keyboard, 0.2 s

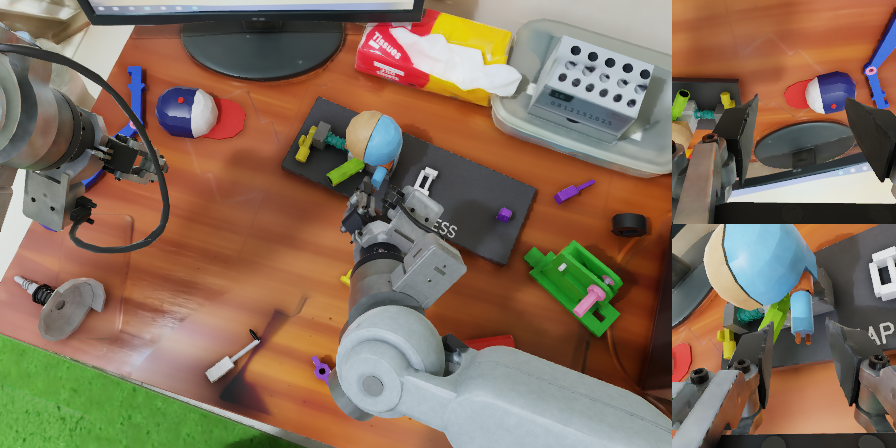R 52 755 291, 1 61 79, 79 48 -38, 32. L -213 634 279, 14 95 28, -91 1 42, 55. Camera 842, 0 95 31, 100 0 0

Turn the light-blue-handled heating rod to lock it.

R> f5 w5
